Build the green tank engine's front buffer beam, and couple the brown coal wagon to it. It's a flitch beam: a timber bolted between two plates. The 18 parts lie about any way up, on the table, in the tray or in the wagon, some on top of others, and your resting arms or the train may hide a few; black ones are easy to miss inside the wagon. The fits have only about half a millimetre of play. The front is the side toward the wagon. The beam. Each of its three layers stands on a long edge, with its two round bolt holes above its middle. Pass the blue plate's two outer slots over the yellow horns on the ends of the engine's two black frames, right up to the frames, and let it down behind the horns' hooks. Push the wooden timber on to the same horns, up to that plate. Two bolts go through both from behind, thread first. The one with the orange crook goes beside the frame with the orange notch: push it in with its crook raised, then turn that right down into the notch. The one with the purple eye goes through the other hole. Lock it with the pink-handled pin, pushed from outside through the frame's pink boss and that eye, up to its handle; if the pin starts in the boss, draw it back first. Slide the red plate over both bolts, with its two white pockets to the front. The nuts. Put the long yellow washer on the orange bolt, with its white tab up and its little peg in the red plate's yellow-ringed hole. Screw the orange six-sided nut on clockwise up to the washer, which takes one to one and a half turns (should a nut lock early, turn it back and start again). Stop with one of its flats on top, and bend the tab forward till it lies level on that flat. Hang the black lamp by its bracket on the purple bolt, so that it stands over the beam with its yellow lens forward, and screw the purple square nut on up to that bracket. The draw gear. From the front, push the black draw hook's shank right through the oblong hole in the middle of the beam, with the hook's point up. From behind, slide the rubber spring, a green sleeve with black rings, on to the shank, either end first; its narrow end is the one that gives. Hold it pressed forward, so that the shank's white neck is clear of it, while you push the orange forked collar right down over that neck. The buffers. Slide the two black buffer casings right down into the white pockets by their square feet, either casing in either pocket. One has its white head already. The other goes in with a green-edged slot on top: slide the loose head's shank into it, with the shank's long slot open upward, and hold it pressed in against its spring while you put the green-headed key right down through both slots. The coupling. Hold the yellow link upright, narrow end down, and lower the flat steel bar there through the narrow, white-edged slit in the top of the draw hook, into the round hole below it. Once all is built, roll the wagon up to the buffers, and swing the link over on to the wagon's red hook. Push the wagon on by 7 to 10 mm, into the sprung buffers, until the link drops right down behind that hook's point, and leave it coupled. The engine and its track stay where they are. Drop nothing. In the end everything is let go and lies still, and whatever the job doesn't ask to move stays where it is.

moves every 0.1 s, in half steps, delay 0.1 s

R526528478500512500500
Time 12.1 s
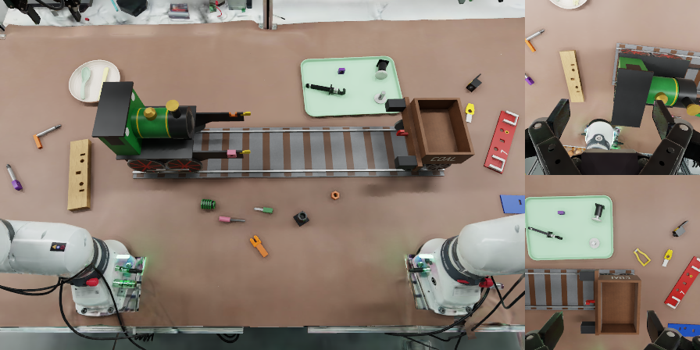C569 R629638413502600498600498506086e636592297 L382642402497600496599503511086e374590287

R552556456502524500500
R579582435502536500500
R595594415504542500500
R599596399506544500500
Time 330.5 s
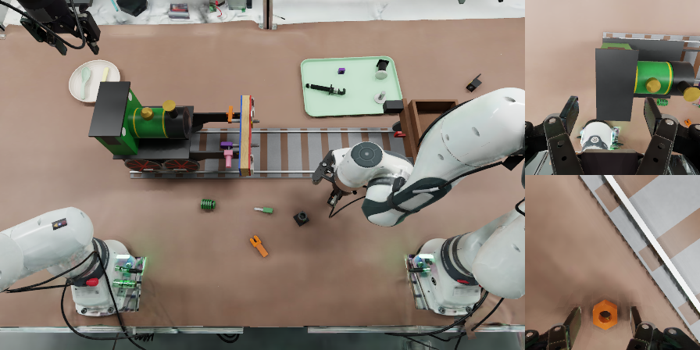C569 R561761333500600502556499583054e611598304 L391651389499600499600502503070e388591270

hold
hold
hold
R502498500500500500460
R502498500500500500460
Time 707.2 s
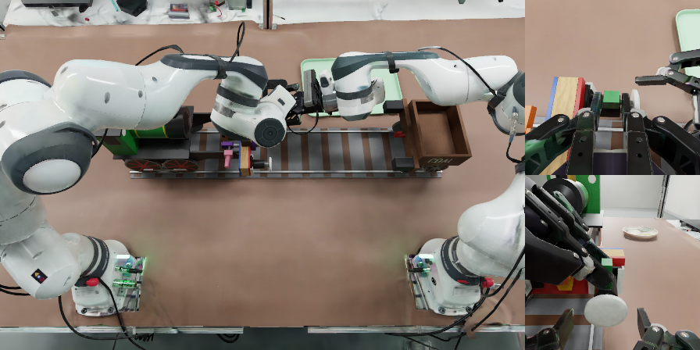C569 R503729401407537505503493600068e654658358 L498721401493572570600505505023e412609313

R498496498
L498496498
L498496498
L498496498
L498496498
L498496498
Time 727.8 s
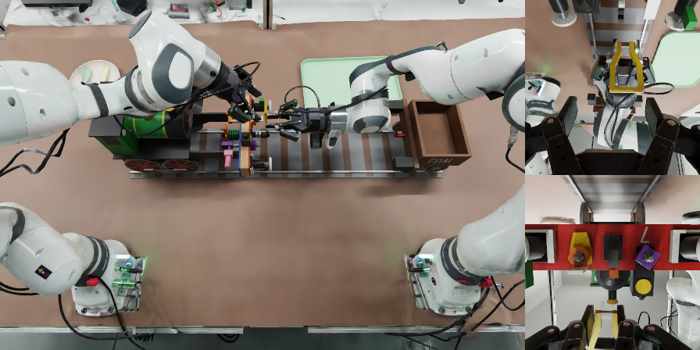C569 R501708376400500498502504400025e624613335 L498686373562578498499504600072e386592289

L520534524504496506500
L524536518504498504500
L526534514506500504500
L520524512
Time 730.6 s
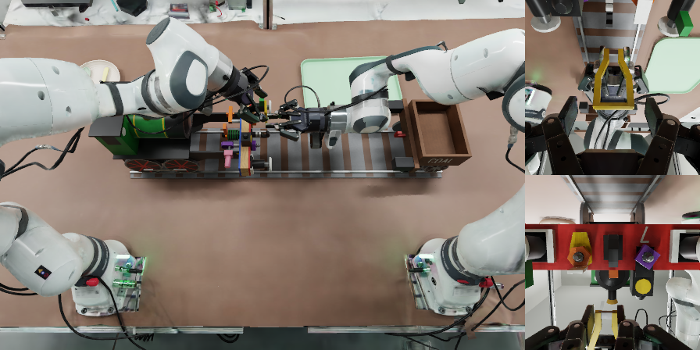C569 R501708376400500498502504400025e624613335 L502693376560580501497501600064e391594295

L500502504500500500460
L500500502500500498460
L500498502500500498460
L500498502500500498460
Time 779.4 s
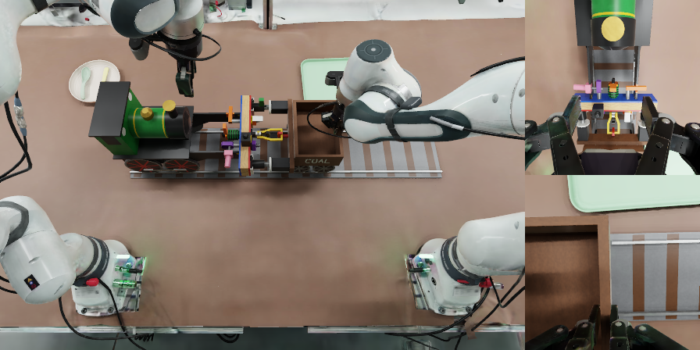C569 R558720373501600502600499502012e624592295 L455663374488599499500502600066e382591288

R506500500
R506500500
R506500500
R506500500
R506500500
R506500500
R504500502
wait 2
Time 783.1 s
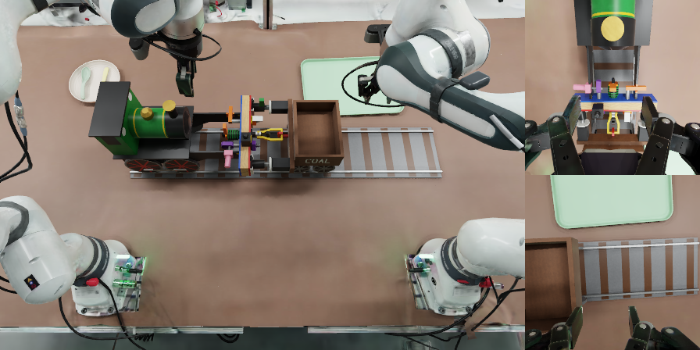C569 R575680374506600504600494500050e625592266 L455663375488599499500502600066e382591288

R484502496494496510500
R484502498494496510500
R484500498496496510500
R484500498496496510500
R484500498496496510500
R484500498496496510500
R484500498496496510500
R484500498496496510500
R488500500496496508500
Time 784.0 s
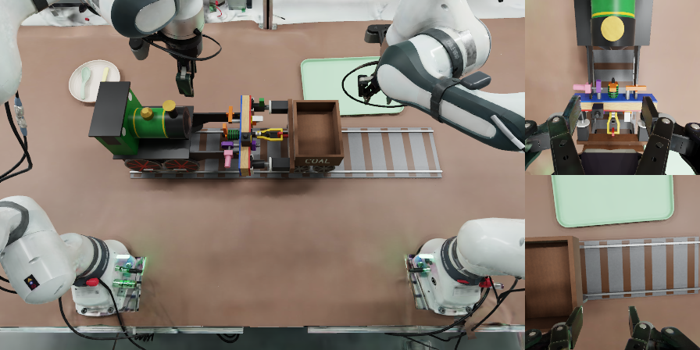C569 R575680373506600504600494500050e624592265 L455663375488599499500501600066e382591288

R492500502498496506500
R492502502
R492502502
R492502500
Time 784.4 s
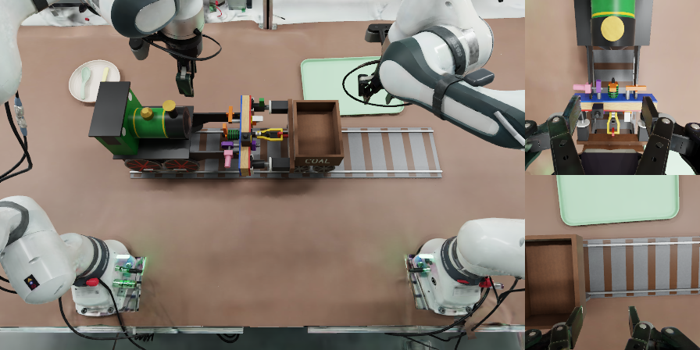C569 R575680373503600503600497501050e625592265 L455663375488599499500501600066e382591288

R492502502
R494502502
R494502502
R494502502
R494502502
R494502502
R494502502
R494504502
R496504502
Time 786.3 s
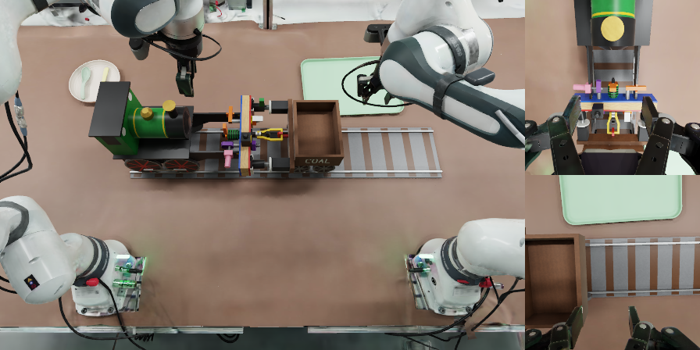C569 R574680373502600502600498502050e625592266 L455663375488599499500501600066e382591288

hold
hold
hold
hold
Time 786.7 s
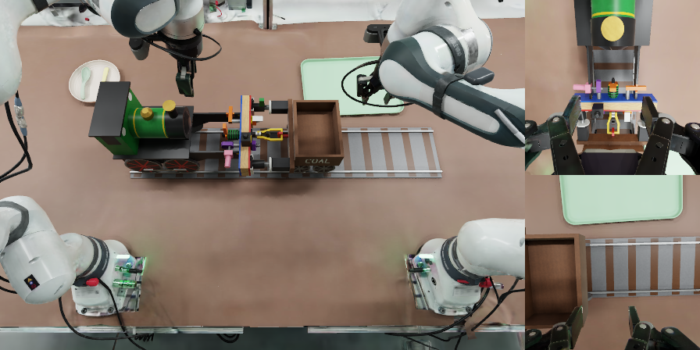C569 R574681373502600502600498502050e625592266 L455663375488599499500501600066e382591288

done
